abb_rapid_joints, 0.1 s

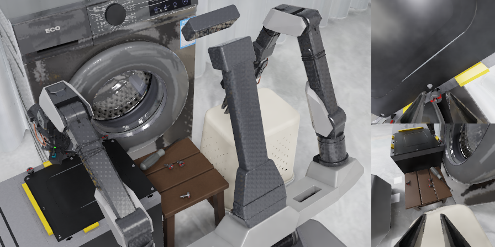R joints 14 97 -48 3 20 -58, 313 -200 466, 14 44 -88, 95 -31 0, 19. L joints 3 124 -88 14 -17 -140, 484 319 406, 30 -23 -92, 63 78 1, 27. Camera -581 575 1467, 61 -42 -67, -56 -83 0
T_ROB_R: MoveAbsJ [13.8,97.4,-47.6,3.0,19.8,-58.0], vmax, fine, tool0;
T_ROB_R: g_MoveTo 18.7;
T_ROB_L: MoveAbsJ [3.2,123.8,-88.4,14.3,-16.7,-139.8], vmax, fine, tool0;
T_ROB_L: g_MoveTo 27.3;

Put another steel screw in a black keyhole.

T_ROB_L: MoveAbsJ [3.8,122.5,-88.0,15.4,-17.5,-139.2], vmax, fine, tool0;
T_ROB_L: g_MoveTo 27.2;
